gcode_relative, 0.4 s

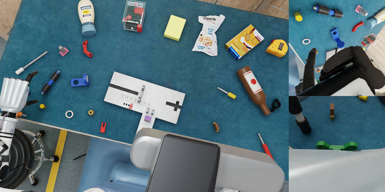R 218 -357 30, 66 39 -65, 51 -86 0, 13, tips -30 86 132, -34 114 130, -30 80 72, -46 83 67, -64 89 60. L 330 433 170, 45 -46 -77, 88 6 47, 96, tips 35 45 139, 37 158 134, 32 81 71, 49 85 65, 65 90 57. Camera 194 1 1125, 19 4 -98, 20 -98 0

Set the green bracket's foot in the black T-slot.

T1 G91 G1 X11.0 Y11.3 Z69.9 A0.2 B-0.4 C4.9 S0.0
